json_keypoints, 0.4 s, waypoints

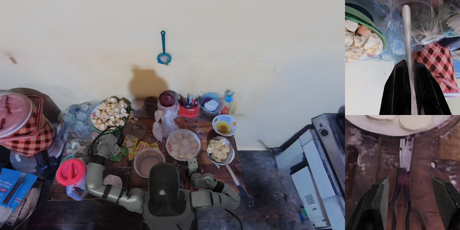R 204 -132 53, 59 6 -81, 13 -99 2, 47. L 316 351 215, 38 50 -78, -81 58 -2, 7. Camera -166 -8 1190, 55 -2 -83, -3 -100 1
{"right": {"points": [133.7, -139.3, 150.0, 200.0, -98.6, 52.8, 208.7, -164.6, 53.8]}, "left": {"points": [271.3, 290.9, 308.5, 305.6, 358.9, 214.8, 327.2, 343.3, 215.2]}}

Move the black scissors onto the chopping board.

{"right": {"points": [127.9, -133.8, 149.4, 193.0, -93.1, 51.4, 201.4, -158.4, 52.0]}, "left": {"points": [271.9, 300.1, 310.8, 311.5, 367.9, 219.6, 327.4, 355.9, 219.7]}}
